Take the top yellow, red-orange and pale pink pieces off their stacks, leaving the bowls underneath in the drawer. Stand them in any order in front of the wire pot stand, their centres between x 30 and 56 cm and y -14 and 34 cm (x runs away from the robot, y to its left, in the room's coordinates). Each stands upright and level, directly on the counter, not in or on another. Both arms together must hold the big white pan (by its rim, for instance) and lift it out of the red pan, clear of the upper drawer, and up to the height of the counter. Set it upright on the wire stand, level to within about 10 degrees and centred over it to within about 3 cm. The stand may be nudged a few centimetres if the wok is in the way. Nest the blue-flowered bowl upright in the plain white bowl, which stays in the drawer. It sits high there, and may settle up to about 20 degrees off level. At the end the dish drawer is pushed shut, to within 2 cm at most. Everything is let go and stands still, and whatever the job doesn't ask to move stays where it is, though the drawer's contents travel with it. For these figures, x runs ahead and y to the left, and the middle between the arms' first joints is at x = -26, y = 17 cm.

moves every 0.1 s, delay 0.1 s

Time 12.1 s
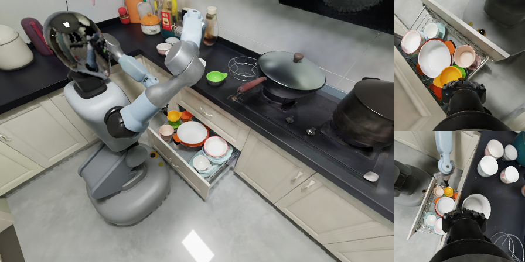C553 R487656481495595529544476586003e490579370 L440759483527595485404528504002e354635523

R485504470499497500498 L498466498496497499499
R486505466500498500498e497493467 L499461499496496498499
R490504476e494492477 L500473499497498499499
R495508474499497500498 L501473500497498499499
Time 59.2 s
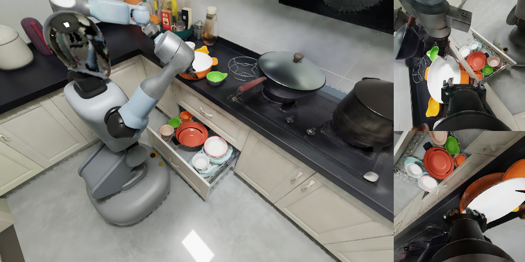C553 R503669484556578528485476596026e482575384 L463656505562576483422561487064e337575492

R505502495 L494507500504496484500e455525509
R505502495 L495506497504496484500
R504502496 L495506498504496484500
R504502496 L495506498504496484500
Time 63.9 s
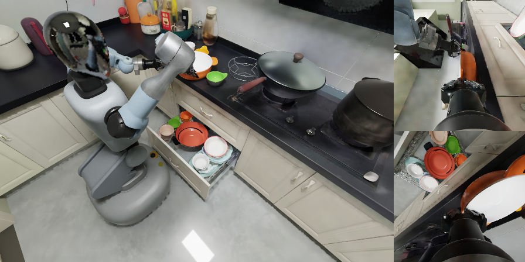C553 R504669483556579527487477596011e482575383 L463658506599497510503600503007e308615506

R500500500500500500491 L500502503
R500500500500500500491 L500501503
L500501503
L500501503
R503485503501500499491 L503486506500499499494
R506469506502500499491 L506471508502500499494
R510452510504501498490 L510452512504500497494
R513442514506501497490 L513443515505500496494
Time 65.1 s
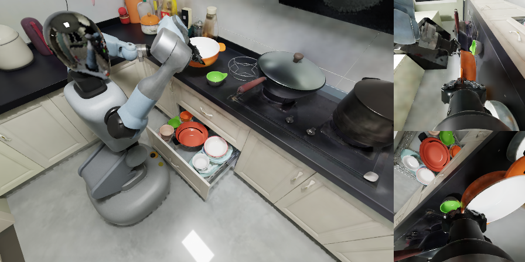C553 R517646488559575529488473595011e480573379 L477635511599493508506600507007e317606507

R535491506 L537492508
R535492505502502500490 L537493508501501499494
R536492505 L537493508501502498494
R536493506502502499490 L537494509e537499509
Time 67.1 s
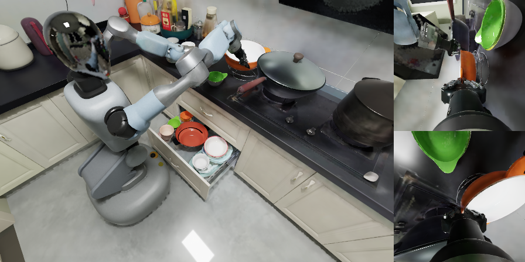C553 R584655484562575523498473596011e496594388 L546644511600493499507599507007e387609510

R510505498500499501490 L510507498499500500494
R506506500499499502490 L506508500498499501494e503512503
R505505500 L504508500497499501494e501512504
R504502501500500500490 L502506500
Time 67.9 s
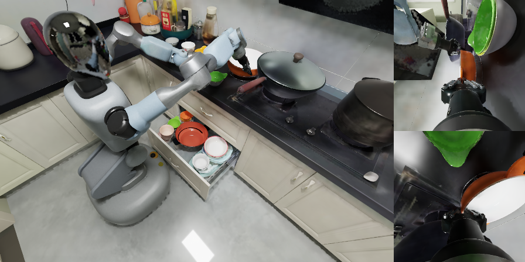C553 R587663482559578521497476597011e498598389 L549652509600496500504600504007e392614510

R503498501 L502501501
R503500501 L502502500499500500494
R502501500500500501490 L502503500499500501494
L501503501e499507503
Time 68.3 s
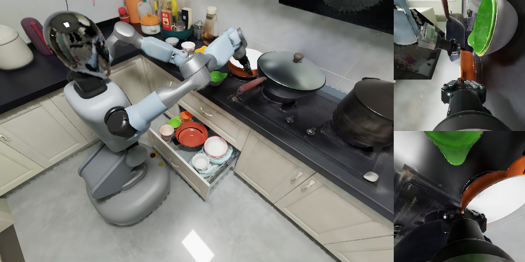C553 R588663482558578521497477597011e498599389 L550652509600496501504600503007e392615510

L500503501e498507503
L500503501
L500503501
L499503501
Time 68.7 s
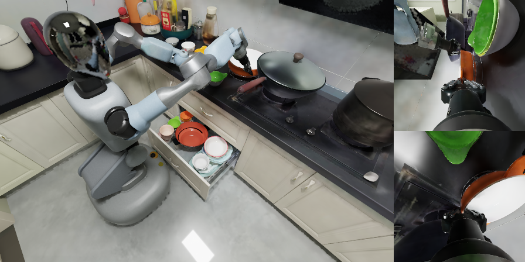C553 R588663482558579521497477597011e498599390 L550652509600497500503600502007e392616511

L499503501
L499503501
L499503501
L499503501
L500502501
L500502501
L499502501
L499502501
R500501501500500500530 L499502501499500500540
R500500500500500500530 L499502501499500500540
R499500500500500500525 L500500499500500500540
R499498501500500499508 L502495495500501499521
R491486498 L489493493498500501509
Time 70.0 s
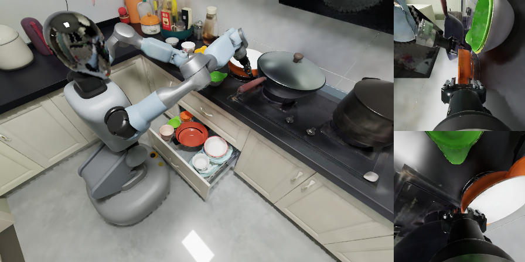C553 R588664482558579520497477597040e498598389 L550655511600498502502600502052e390616512

R483474494 L475492492497499503500
R484474496 L477490491497500502500
R481477495 L477492486496501503500
R476478491500499501500 L472494484496500504500
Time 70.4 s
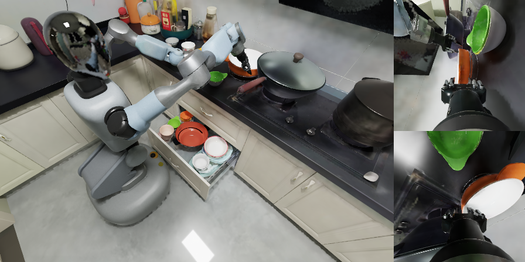C553 R582656479558579520498477597040e497593384 L540655511600505505496600497054e382612514

R473472490 L468491484496500505500
R483482495 L482493484497501503500e479495504
R481494491500499503500 L482492485497500502500e480497504
R475501482499499505500 L475494482495500504500
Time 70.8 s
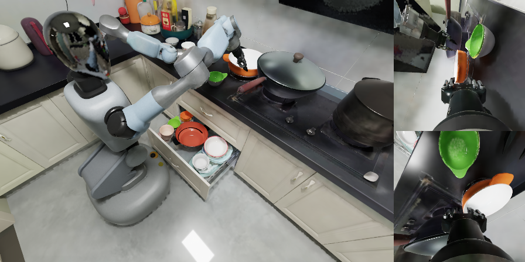C553 R573651475555581520497477597040e495588377 L530655509599512507489599491054e372608515

R471497478500498505500 L470492479495500505500
R479497488500498503500 L482489483497501502500
R479499487499498502500 L482491482497501502500
R473501482499498504500 L475493483496499504500
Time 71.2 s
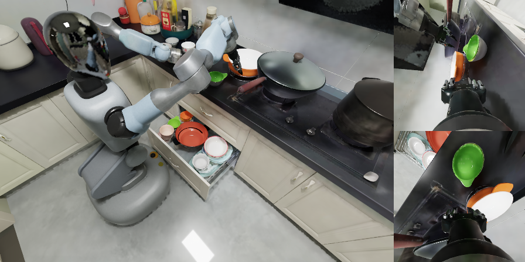C553 R564651468550584520497478598040e496586368 L519655505598520508481597485054e362606516

R470500479500498505500 L470491481495499505500
R480498487 L482491483497501502500
R479499487499498503500e493490485 L482490484498501502500e481500500
R473500482499498504500e491488481 L475493484496499504500
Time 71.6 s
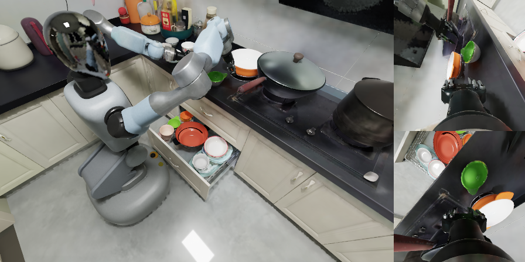C553 R554652461544587521497478598040e495584360 L509655502595529510474594478054e353604516

R473499477499499504500 L471489481495499504500
R482501485 L483490483498501502500
R481501486500498502500 L483490485498501502500
R475501481499498504500 L475493485496499504500
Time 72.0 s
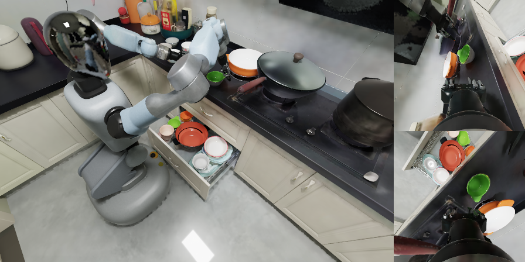C553 R545652454539590521496479598040e492581353 L499655498593536510468590472054e345603515

R471500477499498505500e489491476 L470491483495499504500
R481499487e487488486 L483491485498501502500
R483500485500499502500 L483491487498500502500
R476502480499499504500 L475493485496499504500
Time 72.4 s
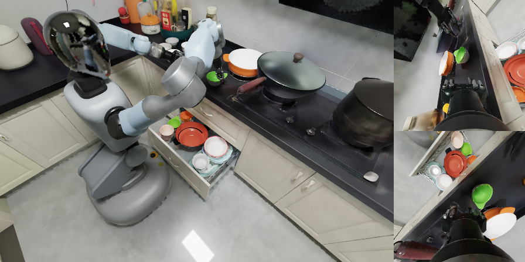C553 R535653447533592521495479598040e489580345 L488655495589544510462586465054e336603513

R471501477499499505500 L471491483496499505500
R481500486e488492486 L483490487e485490491
R480503487500498503500e487490487 L483491487498500502500e485490490
R475506482499498503500 L475497487496499504500
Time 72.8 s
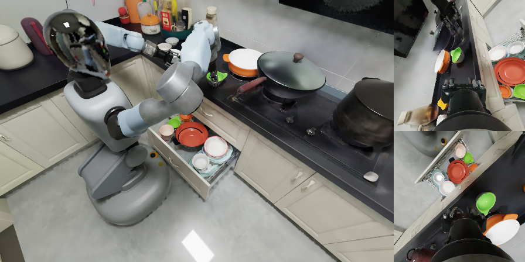C553 R526654441527594521495480598040e487579338 L478654491585551510457580459054e329602511

R471508479499498505500 L470496486496499505500
R481505486499499503500 L482495489498500503500
R482509490499499503500e491494492 L485500490498500502500e488492491
R475515489499499504500e490494492 L479509490497499504500e486493490
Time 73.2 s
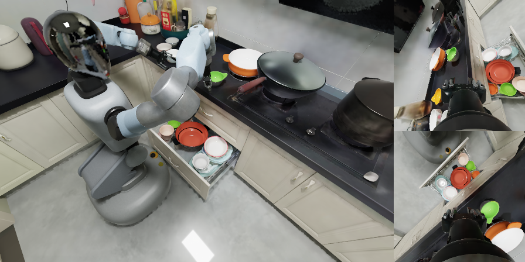C553 R516657435520596521495480598040e485579332 L468655488581558508452574453054e322602508

R471519487499498504500 L474512489496498506500
R481513492499499503500 L484506492498499503500
R483516495499499503500 L490510494499500502500
R480523497499499504500e497497501 L490521495498500503500e498493495
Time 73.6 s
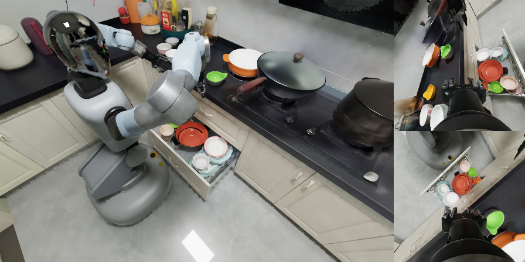C553 R507663432515597520494481598040e483579330 L460661486577564507448568448054e318601506

R475530496499498505500e498498502 L488528494496499505500e499490494
R486518497 L493516497499499503500
R486519500499499503500 L498516499500500501500
R484526503499499504500 L500524499499500501500
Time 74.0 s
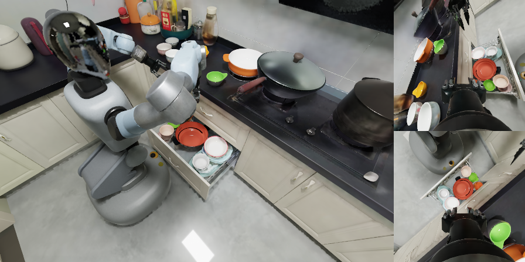C553 R500672432509598520494481598040e484579331 L457670485573568506446563444054e318599505

R480533502499499504500 L498533498497500503500e513490501
R487522501 L500520497e511484496
R487522500499499502500 L500519500500500502500
R485526503499498503500 L501523501500500502500
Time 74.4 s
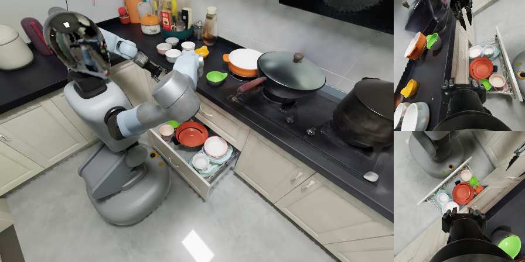C553 R494683433504598520494481598040e486580334 L456681485570571504444559441054e322598506

R481533502498498504500 L499532500498500503500
R488521501 L501519501
R487521501499499502500e510508509 L501519501499500501500e515491501
R485526504500499503500e513511512 L503524501499499501500e520491502
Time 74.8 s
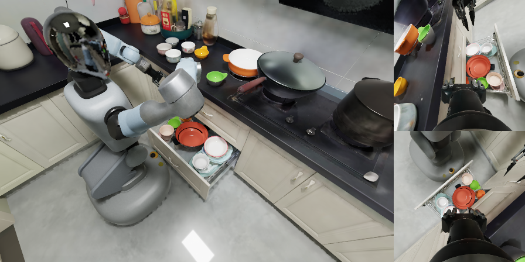C553 R488693434500598518493482598040e490582339 L455691485567574503442555439054e327598508

R479532503499498505500 L499532502499499503500
R487520502 L501519500
R488520502499499502500 L502518501499500501500
R485525505500499503500 L503524501498500501500
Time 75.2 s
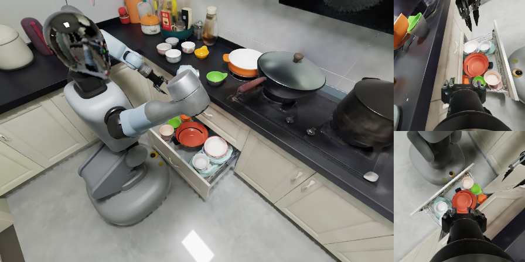C553 R482703436494598518493482598040e494585345 L454702486564577502441551437054e334597510

R480532503499498504500 L501532501498499502500
R487521502 L502520501e517500504
R487520502499499502500 L502519500499500501500e517501504
R484525505500499503500e512515517 L502524502499500502500
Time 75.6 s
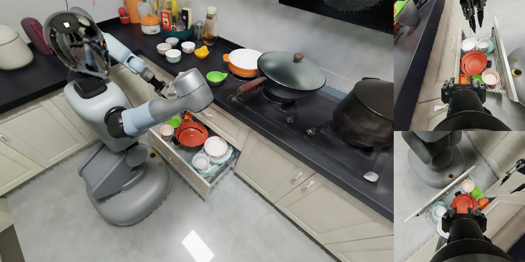C553 R475713437489598517492482598040e498589351 L454713486562579501441547435054e340600513

R481532503499498504500e514519520 L501531502498499503500
R487521502499499503500 L503519501
R488520503500499502500 L504519501499500500500
R485525506500499502500 L505524502499500500500
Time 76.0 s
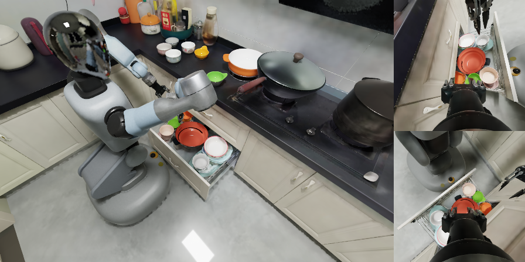C553 R469723438484597516492482598040e501594358 L453724487559581499440543433054e347603515

R480532503499498504500 L504531502499500502500
R488520503 L505519502
R489520503500499502500 L507518502499500500500e510516506
R486526506500499502500 L510523503e513521508
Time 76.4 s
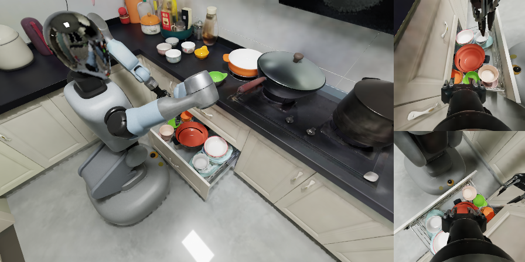C553 R463733440480597515491483598040e504600366 L453734488556583498439539432054e353609518

R482532504499499502500 L509530504499500500500
R489519504e506519513 L509518502
R488520504500499501500e506520512 L511517504500500500500
R486526507500499502500 L514522504
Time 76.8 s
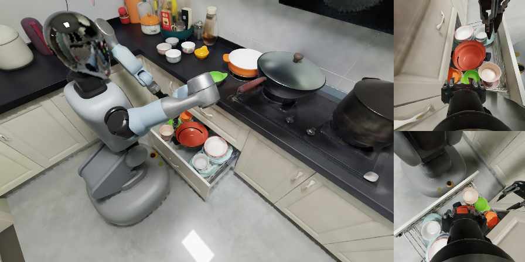C553 R457743441477596514490483598040e506607374 L454745489554584497438537430054e359616520

R482532505 L514528505499500500500
R490520505 L511517504e510517503
R489520504500500501500 L514516505e509518503
R487526508 L517521506
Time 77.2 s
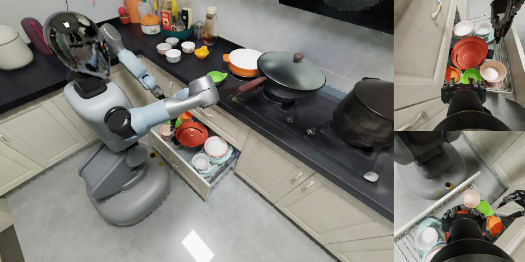C553 R452753443475596514490484598040e507615382 L456755491552585496438535430054e365623521

R484530506 L517526506
R489520505e501521512 L514516505
R492516505e501519508 L514512504
R492516506 L516510504
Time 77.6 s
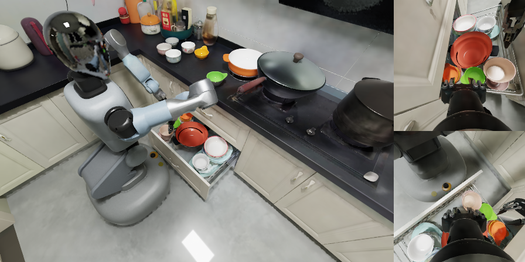C553 R447763444475596513490484598040e507623388 L459765493552585496438535430054e370629521

R492515505 L515510503
R494512505501499500500 L513507503
R495509504 L512504502
R496507503 L512502501
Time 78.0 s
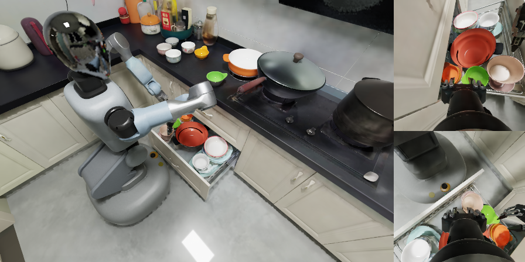C553 R444768446474596513490484598040e507628391 L461770495552585496438535430054e373633521

R497506503 L512501500
R498505504 L511500499
R498504503 L510500499e501506500
R498504503 L510500499e500506500
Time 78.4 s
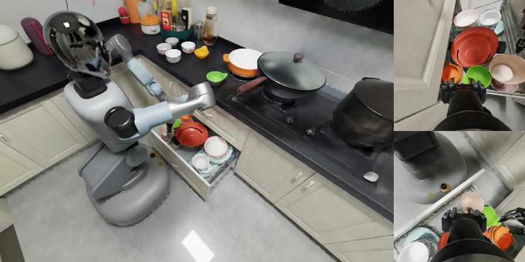C553 R443770446474596513490484598040e506630392 L463772495552585496438535430054e374635520

R498504503 L509500500
R499503503 L509499501
R500501503 L509497499
R500500503 L509495498
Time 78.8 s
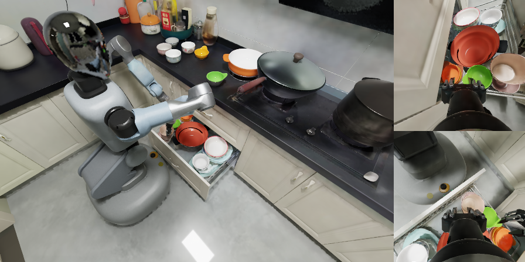C553 R442772446474596513490484598040e506632393 L463773495552585497438535430054e374637520

R500500503 L508494498
R500500502 L508495498
L507496499
L506496499
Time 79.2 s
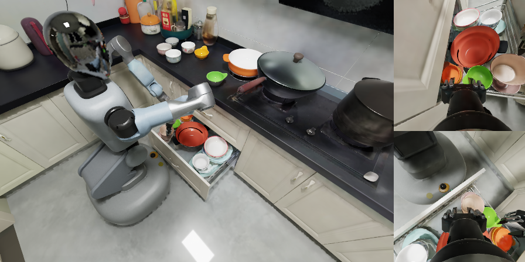C553 R442772447474596514490483598040e506632394 L464773495553585496438535430054e375637520

L506496499
L505496499
L505496499
L506496499
L506496499
L505496499
L505496499
L505496499
L505496499
L505496499
L505497499
L503498499
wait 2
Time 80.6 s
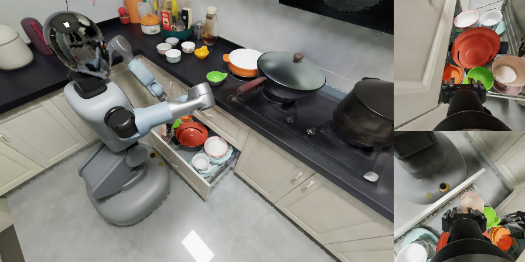C553 R442772447474596514490483598040e506632394 L465772495553584496438536430054e375637520

hold
R500500500500500500494 L501499500500500500471
R500500500500500500494 L501500500500500500471
L501500500500500500479
L500500500500500500494
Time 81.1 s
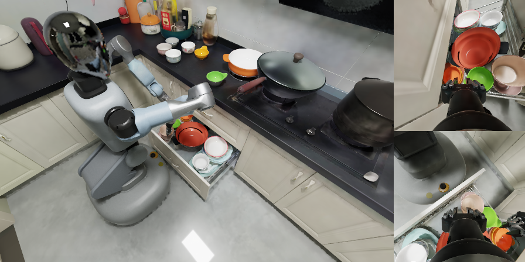C553 R442772447474596514490483598035e506632394 L465772495554584496438536430026e375637520

hold
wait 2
R498509501 L505507500
R496516502 L508513500
R496519500 L509515501
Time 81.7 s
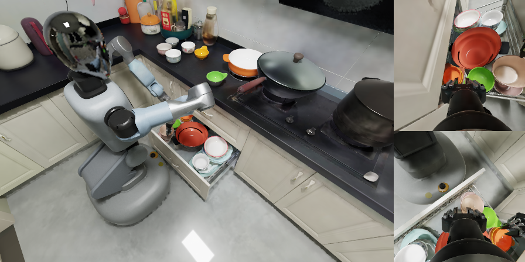C553 R441774447474596514489483598035e506634395 L467774494554584496438536430025e377638520

R498516500 L506512502
R499513500 L506509502
R499510500e501513497 L504508501
R500508499e502513496 L503507501
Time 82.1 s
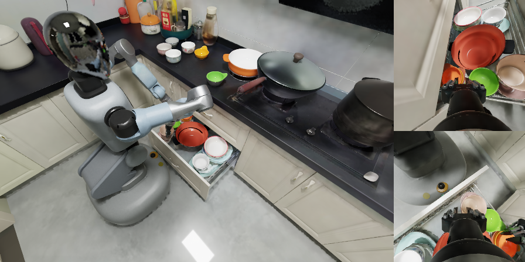C553 R440780448475596514489483598035e505638397 L469778495554584496438536430025e380641519

R499506500 L502506500
R500506501 L503505500
R500506501 L503505500
R499506500 L502505500
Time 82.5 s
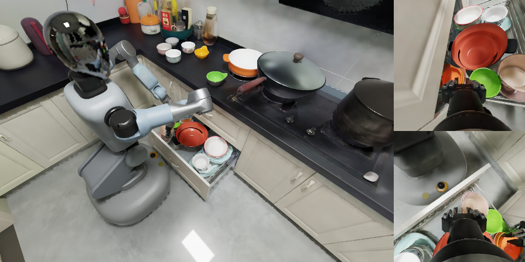C553 R440782448474596514490483598035e505641396 L471779495554584496438536430025e381643518

R499505500 L502505500
R500503500 L501503500
hold
hold
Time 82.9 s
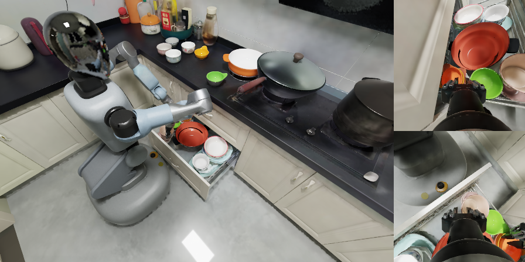C553 R440783448474596514490483598035e505642397 L471781495554584496438536430025e382644518

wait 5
R500500499500500500466 L500501500499499500475
R500500499500500500466 L500500500499500500475
R500500499500500500477 L500500501500500500485
R499500500 L500500502
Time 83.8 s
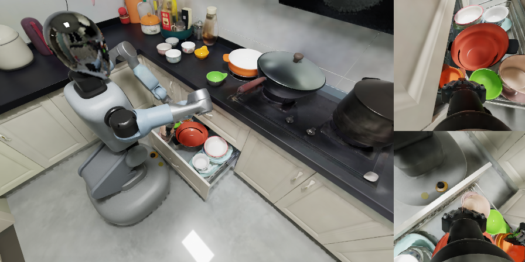C553 R440783448474596514490483598004e505642397 L471781495554584495438535430002e381644518

L500500502
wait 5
R502476501 L498478499
R505453501 L496456497
R505463504 L500464498
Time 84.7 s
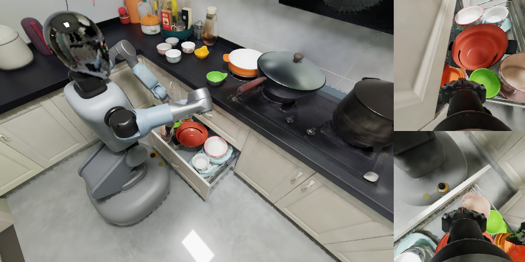C553 R440775447474596513490484598004e505639395 L470773495553585497439536429002e380641519

R501487501 L501487496
R500500497 L498500497
R502500499 L499500498
R502500499 L499500498
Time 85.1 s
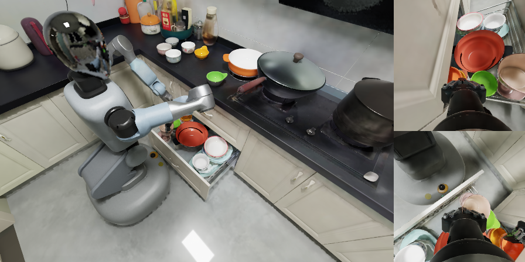C553 R441771448474596514490483598004e507633393 L470770495554584496439536430002e377635520

R502500499
R502500499
R502500499
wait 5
R508490500500501499497 L488496491498500503499
R516479500499502499497 L477493481495500505499
R515479502500502499497 L480493482496500504499
R514478503501502498497 L478493484497500503499
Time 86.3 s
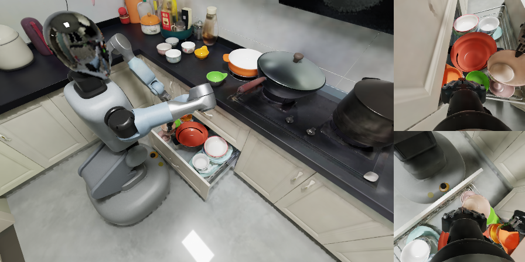C553 R446766448476596514492484598004e507628389 L464768490549587492437529428002e374633520

R515474501500503498497 L472491484497500503499
R518470503500503498497 L467490482497500503499
R512480503 L479493487e481497503
R515474502501502498497e503486481 L479480489499502501499e474489502
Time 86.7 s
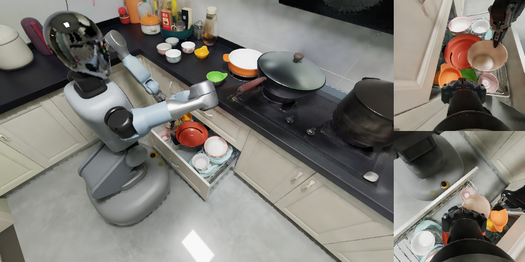C553 R452756448479597514495485599004e508620383 L453765484546588490436525427002e366628521

R522463500500504497497 L474465487499502502499
R526452505501505497497 L480450492500503501499
R523451505501505497497 L491443497500504500499
R520450504502504497497 L497440504501504499499
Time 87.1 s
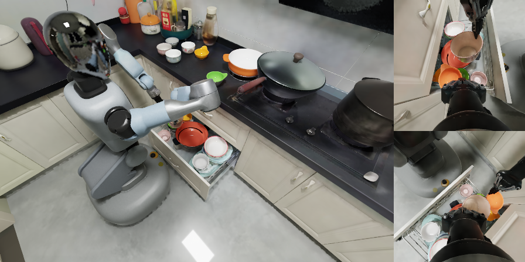C553 R462740447483598514501486599004e508611373 L445747481543589487433522429002e354619520

R517449504502504497497 L498440505502504499499e464471489
R514447504502505497497 L497441506502504499499e465474487
R512446505503505497497e495484471 L500439505502504499499
R508446505503504498497e495488472 L499440506503504499499
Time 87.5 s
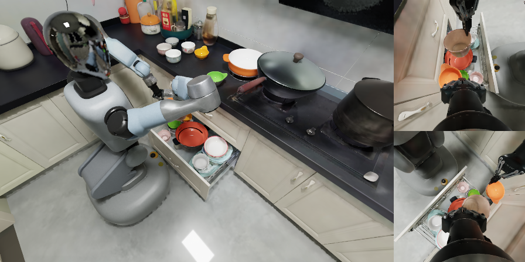C553 R468719447488598516507484598004e505602362 L443724483542590485429523434002e340607516

R505446505503504498497 L498440506502504499499
R505446505503504498497 L498440506502503499499
R505445505503504498497 L499439508503503498499
R505446505503505498497 L499439507502504498499
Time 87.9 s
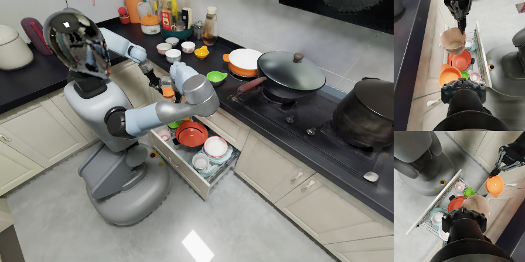C553 R470698448491598519513482598004e502595353 L440701484541590484425523438002e329598509

R505445506504505497497 L499439508502504499499
R506445505503504497497 L501439510503503499499
R506445505503504498497 L501439509503503498499
R507445507504505498497 L501439509503503498499
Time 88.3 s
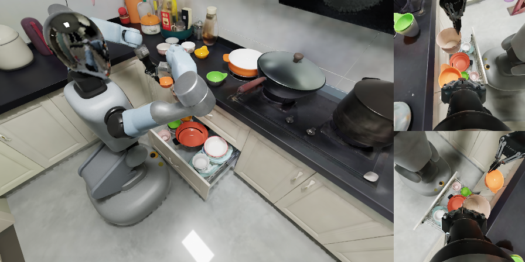C553 R471677448495597522519479596004e497589347 L438678485540590483422524443002e323592503

R507445508503505498497 L502439510503503498499e494480482
R511449516503506498497 L513444518503502498499e509477486
R516453525502507499497 L523450526503502498499
R518469529501507500497e483476520 L530469528502501498499
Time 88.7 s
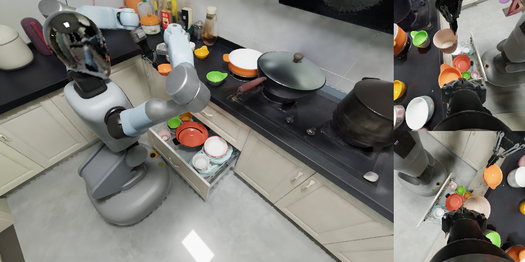C553 R475657453499597525526477594004e492582348 L441656490540590484419527448002e324585498

R519482531501506501497e484479523 L533486527
R522490529500506500497 L531496524501499499499
R515494520500504500497 L520497516
R512498520500503501497 L521498516
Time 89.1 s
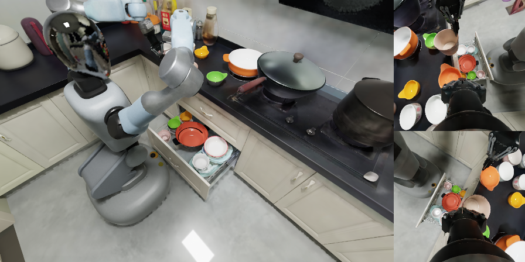C553 R482652464500597525533476591004e488576357 L452653499542590486420529448002e335581499

R515501525499504501497e492493525 L528499520501500499499
R518502529499504501497e491492531 L532500523502500498499
R514500520500503500497 L521499516e518505508
R515502520500504501497 L521501516e520506508
